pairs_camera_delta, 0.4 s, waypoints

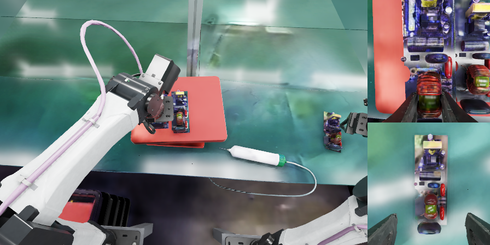R 584 18 638, 14 6 99, 95 26 -15, 63. L -82 -31 570, -3 5 100, 100 -3 3, 22. Camera 696, 0 -44 -90

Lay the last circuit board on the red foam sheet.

R: position x=-1 y=+3 z=+4 rotation rx=+0.2 ry=-1.8 rz=-0.1 grip=+1 | L: rotation rx=-0.2 ry=+0.2 rz=-0.1 grip=-15
